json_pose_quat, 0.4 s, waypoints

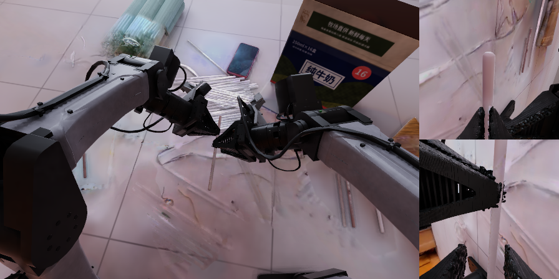R 308 -43 133, 13 79 -60, -13 -59 -80, 32. L 355 -32 119, -18 -79 -59, -8 -59 81, 6. Camera 119 -1 570, 43 -3 -90, -3 -100 2
{"right": {"position": [0.308, -0.043, 0.133], "rotation": [0.444, -0.891, 0.088, -0.030], "gripper": 0.032}, "left": {"position": [0.355, -0.032, 0.119], "rotation": [0.449, 0.888, -0.074, -0.061], "gripper": 0.006}}

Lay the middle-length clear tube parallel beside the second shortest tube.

{"right": {"position": [0.310, -0.039, 0.125], "rotation": [0.456, -0.885, 0.087, -0.033]}, "left": {"position": [0.355, -0.033, 0.124], "rotation": [0.454, 0.886, -0.079, -0.053], "gripper": 0.001}}
